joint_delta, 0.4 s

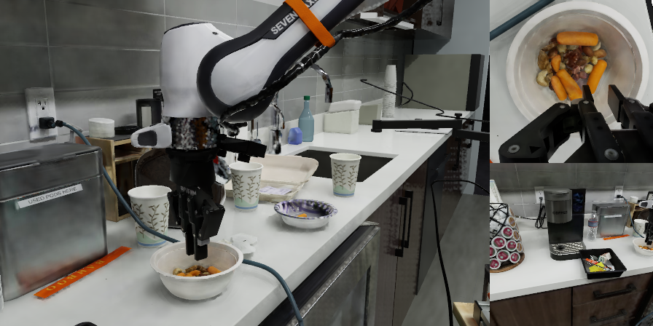R joints -24 14 22 -119 -8 131 -46, 577 -36 80, -2 -1 -100, -74 68 1, 23. Camera 380 620 372, 17 -96 -21, -98 -18 0

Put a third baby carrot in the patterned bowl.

R524512473473507550704501
